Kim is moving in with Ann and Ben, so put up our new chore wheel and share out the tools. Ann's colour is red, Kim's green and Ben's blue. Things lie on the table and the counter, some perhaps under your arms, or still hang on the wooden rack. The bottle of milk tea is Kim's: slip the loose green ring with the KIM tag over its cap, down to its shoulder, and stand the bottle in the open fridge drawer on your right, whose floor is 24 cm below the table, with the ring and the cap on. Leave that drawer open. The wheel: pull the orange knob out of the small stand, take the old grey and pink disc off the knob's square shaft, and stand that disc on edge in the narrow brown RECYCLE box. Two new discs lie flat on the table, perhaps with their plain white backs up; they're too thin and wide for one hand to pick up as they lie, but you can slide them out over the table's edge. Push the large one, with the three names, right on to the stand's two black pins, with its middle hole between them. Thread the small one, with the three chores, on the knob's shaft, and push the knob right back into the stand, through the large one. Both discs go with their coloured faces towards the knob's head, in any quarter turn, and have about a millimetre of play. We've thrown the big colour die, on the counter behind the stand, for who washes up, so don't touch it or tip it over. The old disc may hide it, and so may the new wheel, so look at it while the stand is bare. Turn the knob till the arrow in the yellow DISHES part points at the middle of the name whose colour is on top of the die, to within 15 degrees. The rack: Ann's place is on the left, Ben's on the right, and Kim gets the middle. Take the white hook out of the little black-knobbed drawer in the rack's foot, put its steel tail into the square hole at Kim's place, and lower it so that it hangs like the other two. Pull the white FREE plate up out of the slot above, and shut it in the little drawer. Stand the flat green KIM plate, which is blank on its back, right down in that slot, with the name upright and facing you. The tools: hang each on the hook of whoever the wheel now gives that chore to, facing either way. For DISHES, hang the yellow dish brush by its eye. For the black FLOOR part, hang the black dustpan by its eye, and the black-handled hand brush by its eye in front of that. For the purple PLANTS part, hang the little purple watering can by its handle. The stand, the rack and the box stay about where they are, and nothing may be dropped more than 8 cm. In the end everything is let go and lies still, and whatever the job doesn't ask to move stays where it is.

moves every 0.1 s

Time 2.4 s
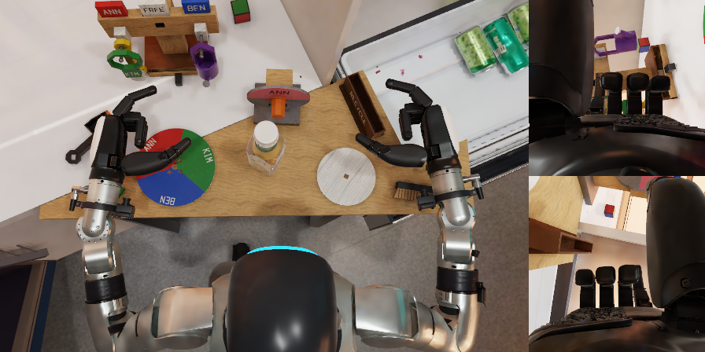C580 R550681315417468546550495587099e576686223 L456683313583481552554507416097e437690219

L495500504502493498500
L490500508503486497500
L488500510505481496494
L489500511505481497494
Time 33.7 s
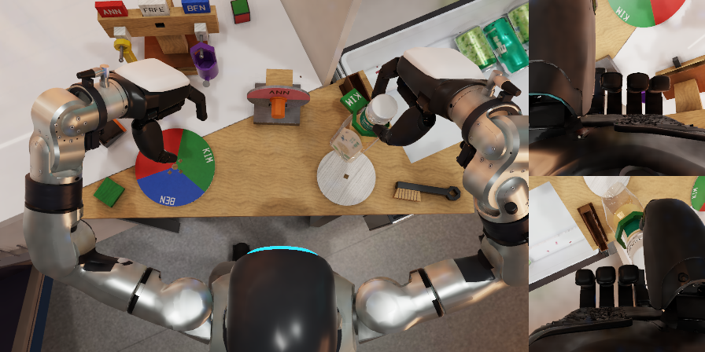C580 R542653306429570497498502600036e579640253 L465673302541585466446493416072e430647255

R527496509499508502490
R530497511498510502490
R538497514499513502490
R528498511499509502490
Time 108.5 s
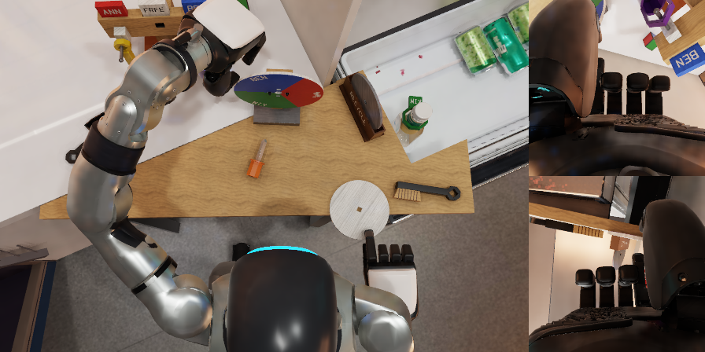C580 R548715258454550573485414550032e545672187 L487663327523597500434516427022e443640269

L507497493514522497505
L506496491514522496506
L505496490514522495505
L504495489514522494505
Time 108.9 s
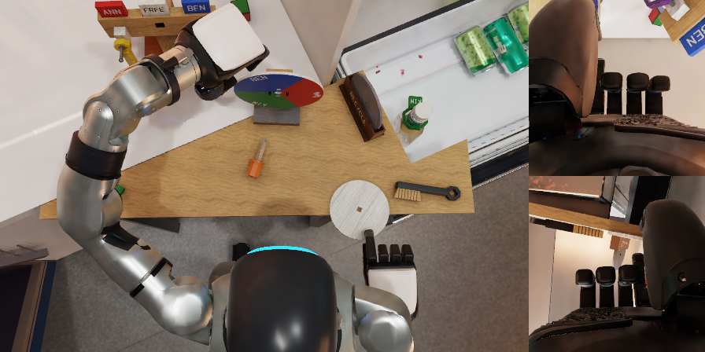C580 R548715258454550573485414550032e545672187 L488664326525596510419527448025e439644267

L504495489514521493505
L502495489514521493506
L500496488514520493505
L499497487515520494506
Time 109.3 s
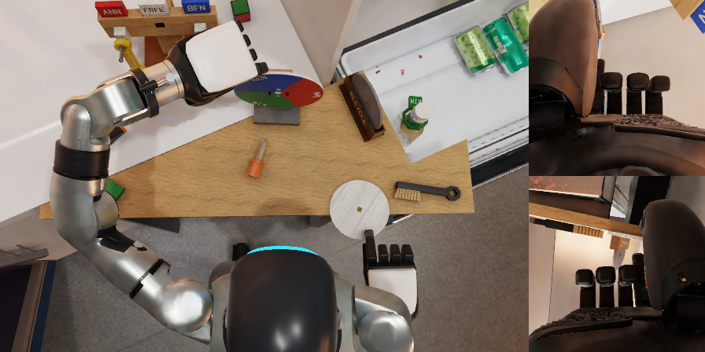C580 R548715258454550573485414550032e545672187 L487665324532593518411536473027e437648265

L497499486515520494506
L497502484516520495507
L496505483516520496506
L497511482517519498507
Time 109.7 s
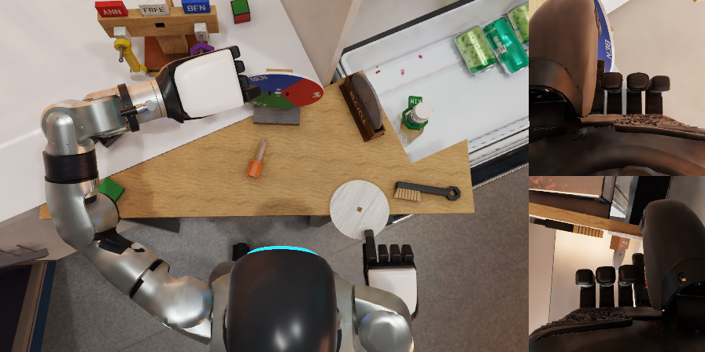C580 R548715258454550573485414550032e545672187 L485669320539589526408540500032e435653264

L497514482518518500507
L500520482519514503509e489527486
L504523481519512505507e486525479
L505519486516508506505
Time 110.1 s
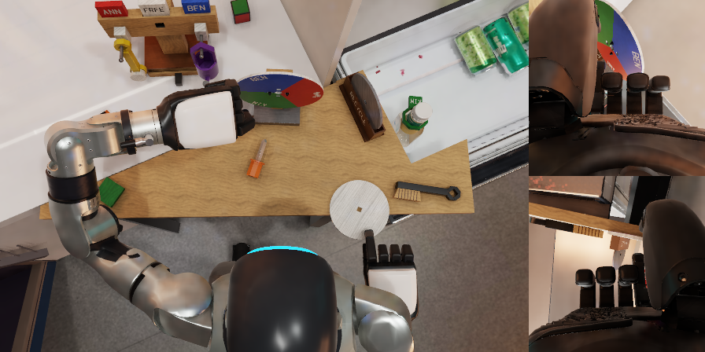C580 R548715258454550573485414550032e545672187 L484680314537586534407532520037e432663260

L513517487513507505506
L513520487512504506506
L516528484511504507505e492516479
L514516488509503505500e494509484
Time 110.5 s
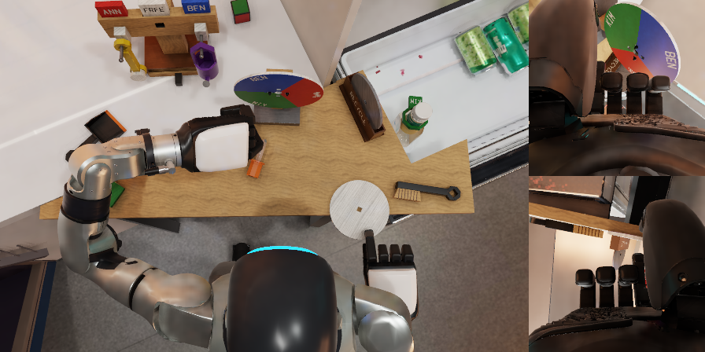C580 R548715258454550573485414550032e545672187 L487689310529585543405518527039e430669254

L514516486508502505500
L514523481506502505500
L513529478507502507500
L512518484507502505500
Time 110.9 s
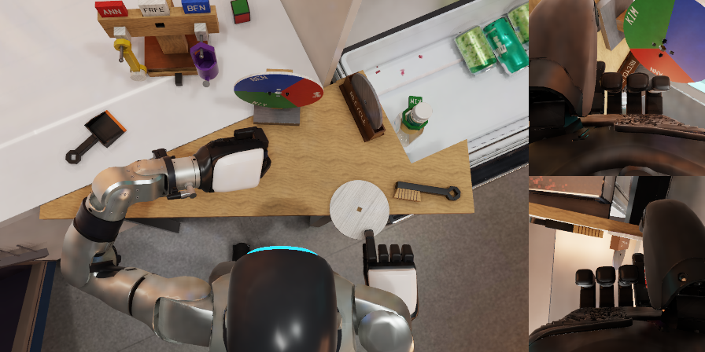C580 R548715258454550573485414550032e545672187 L490699305521584550405507529039e428674249

L509512483507502503500
L506509481506502501500
L505508480506502500500
L505504484506503499500
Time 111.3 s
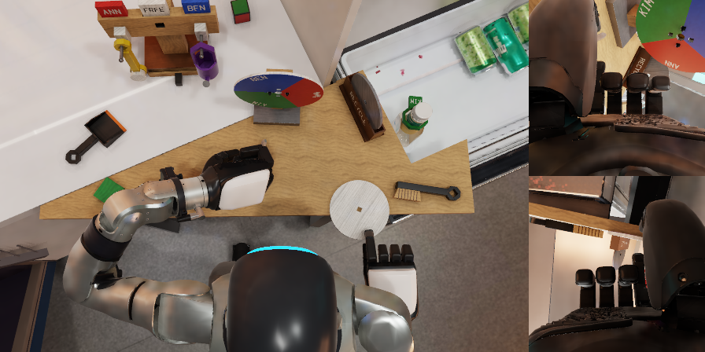C580 R548715258454550573485414550032e545672187 L490703300518581556405500531039e428677243

L505503486505503499500
L504503488503502499500
L505503487502502499500
L505504487501502499500
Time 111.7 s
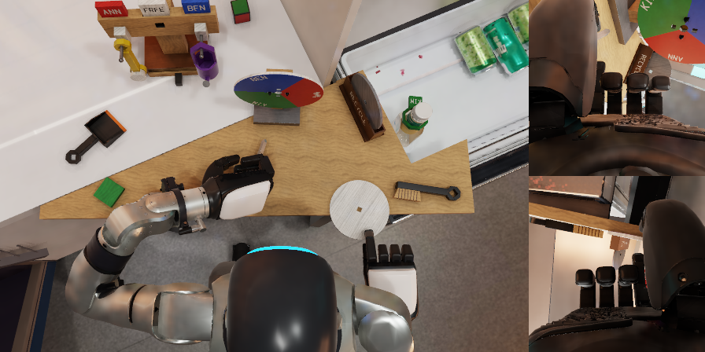C580 R548715258454550573485414550032e545672187 L490704297518578560405497532039e428680238

L505505487501502499500
L505505487501502499500
L505503489
L505502491
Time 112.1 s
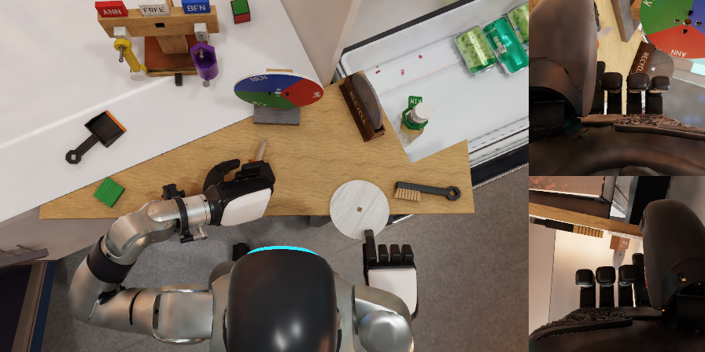C580 R548715258454550573485414550032e545672187 L491705296517576563406494532039e429681236

L505501492498502498500
L505502491497501497500
L505502491497501497500
L505502492497501498500
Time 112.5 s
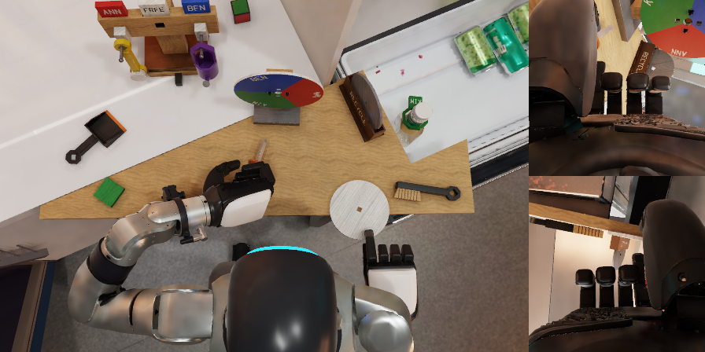C580 R548715258454550573485414550032e545672187 L491705295517576562405495532039e429681235

L504501494498502498500
L504501494498502498500
L502502496
hold
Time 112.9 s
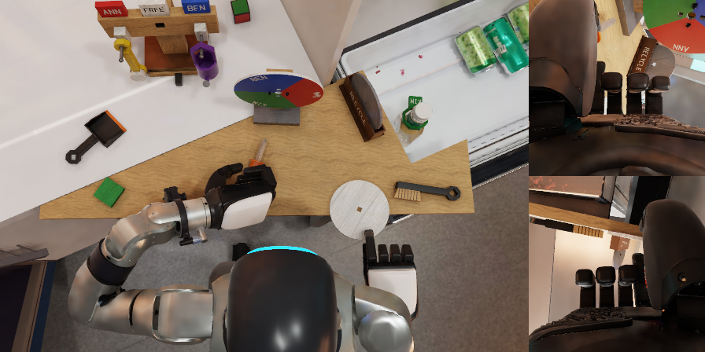C580 R548715258454550573485414550032e545672187 L492705294520577561406497534039e429681235

hold
hold
hold
hold
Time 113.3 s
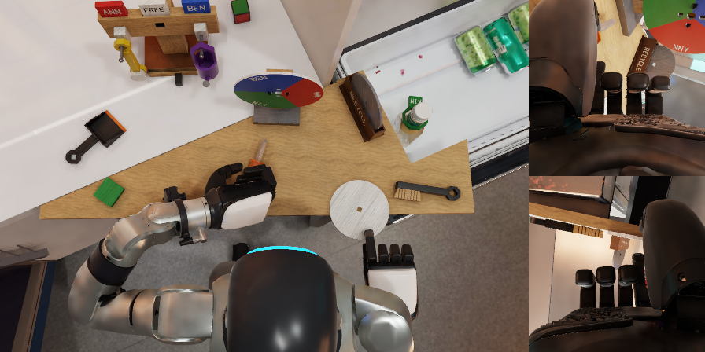C580 R548715258454550573485414550032e545672187 L492705294520577561406497534039e429681235

R501505502 L500499499495497501500
R502510504500501500500 L501498498491495501500
R504510509 L503505497490497500500
R505508512 L503514499493499500500
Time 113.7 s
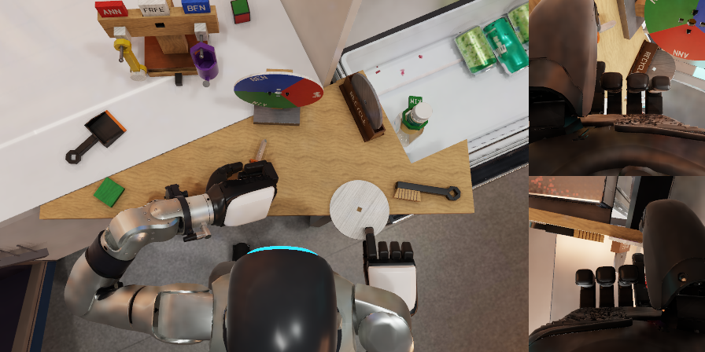C580 R549718260454550573486414549032e546674188 L492705294517581557405499530039e428680238

R505504514 L502517504497500500500
R506502513 L500516506
R506500511 L500513505
R504498508 L500508503
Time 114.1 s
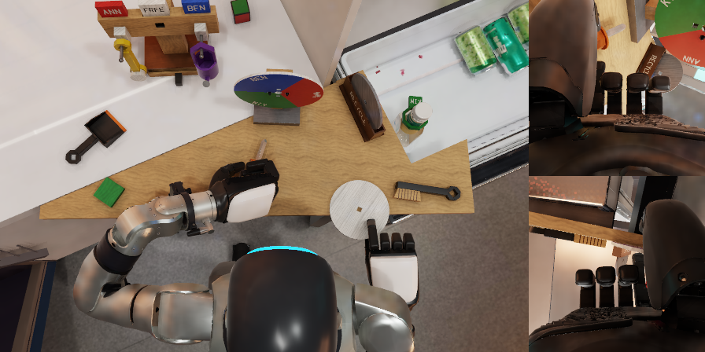C580 R551719264454551573486415550032e547676189 L493710296517581555405500530039e430683238

R502498505 L500507503
R501498503 L501506503
R500499503 L501507504
R500498503 L501507504
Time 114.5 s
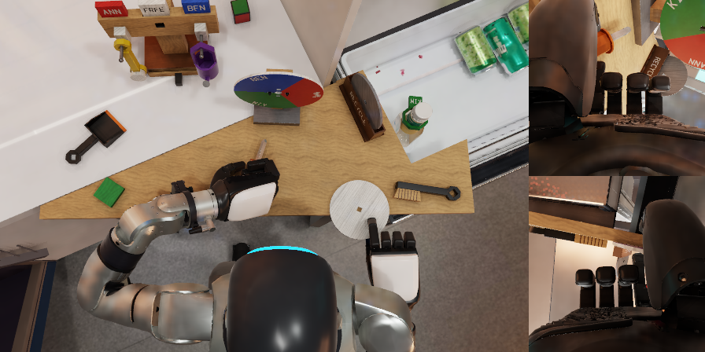C580 R551719264454551573486415550032e547676190 L493713297517582555405499530039e431684239

R500498502 L501505504
R501499501 L501502503
hold
L501498501
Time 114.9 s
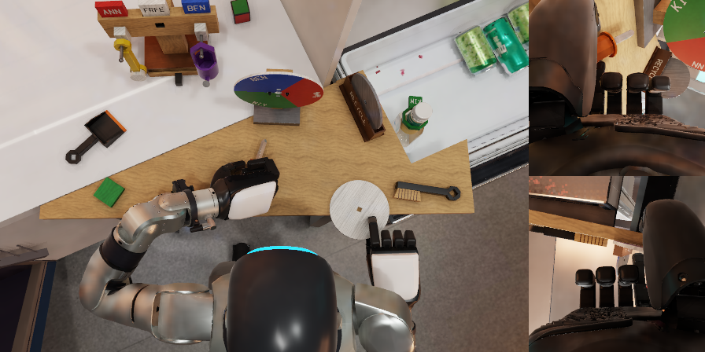C580 R551718265454550573486414550032e548677190 L493714297516582555405499530039e431685239

L501498501
L501498500
hold
hold
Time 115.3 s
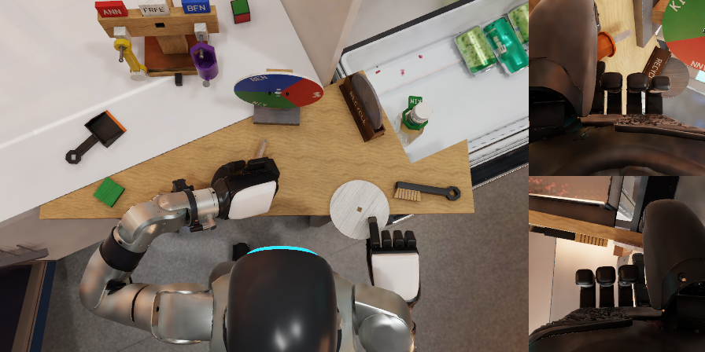C580 R551718265454550573486415550032e548677190 L493714297517582555405499530039e431685239

R500500500501500500469 L500499500500500500465
R499500500501500500469 L501499500500500500465
R500500500500500500495 L501499500500500500484
R500502500 L501500499500500500490
